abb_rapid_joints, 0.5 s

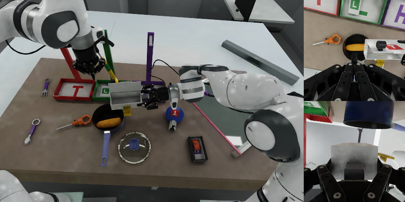R joints 11 23 13 -115 90 108 36, 486 59 173, -18 97 -16, -97 -20 -10, 73. L joints -40 -12 15 -108 4 98 -36, 479 245 332, 0 0 -100, 24 -97 0, 0. Camera 5 0 851, 57 -2 -82, 4 -100 5
T_ROB_R: MoveAbsJ [11.1,23.0,12.6,-114.9,89.9,108.4,35.9], vmax, fine, tool0;
T_ROB_R: g_MoveTo 73.2;
T_ROB_L: MoveAbsJ [-39.6,-11.9,14.8,-108.2,3.9,98.3,-36.3], vmax, fine, tool0;
T_ROB_L: g_MoveTo 0.4;

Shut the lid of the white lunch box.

T_ROB_R: MoveAbsJ [9.7,20.9,11.3,-116.8,85.3,105.0,41.7], vmax, fine, tool0;
T_ROB_R: g_MoveTo 33.1;
T_ROB_L: g_MoveTo 0.0;
